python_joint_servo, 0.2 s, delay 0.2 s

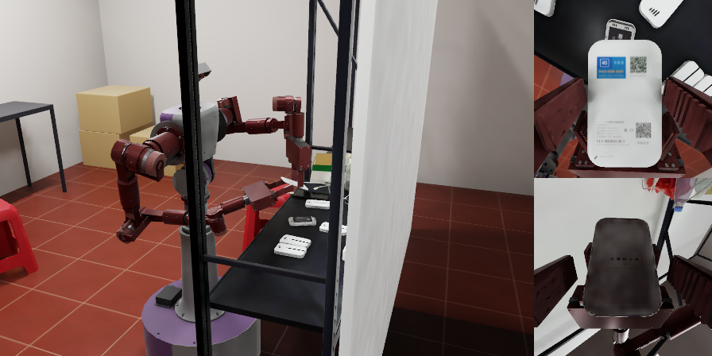R joints 78 -108 -90 -112 86 42 83, 441 -80 175, 78 56 27, -58 82 -2, 76. L joints -12 108 -14 -55 -93 105 -110, 476 -55 189, 1 1 -100, 57 -82 0, 62. Camera 938 -1681 816, -32 88 -34, 94 34 0
right.servo_j([1.357, -1.890, -1.576, -1.949, 1.508, 0.734, 1.457])
right.gripper.move(0.076)
left.servo_j([-0.212, 1.893, -0.242, -0.955, -1.631, 1.835, -1.921])
left.gripper.move(0.062)

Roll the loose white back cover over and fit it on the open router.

right.gripper.move(0.075)
left.servo_j([-0.273, 1.887, -0.219, -0.909, -1.690, 1.837, -1.881])
left.gripper.move(0.055)
